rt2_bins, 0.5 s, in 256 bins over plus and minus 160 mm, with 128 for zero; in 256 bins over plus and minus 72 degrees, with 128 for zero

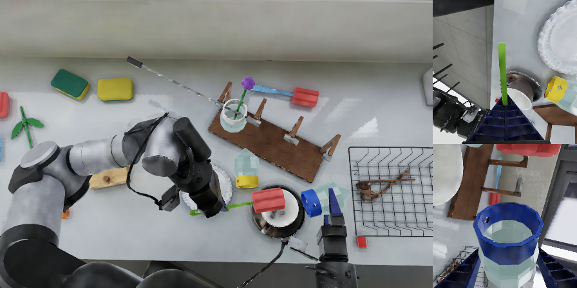R 406 -207 170, 86 44 -25, 15 24 96, 76. L 263 14 168, -20 -53 -83, 70 51 -49, 0. Camera 196 3 1002, 24 12 -96, 45 -89 0

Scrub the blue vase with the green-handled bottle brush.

0 79 107 104 76 154 162 168 96 234 127 128 127 128 255
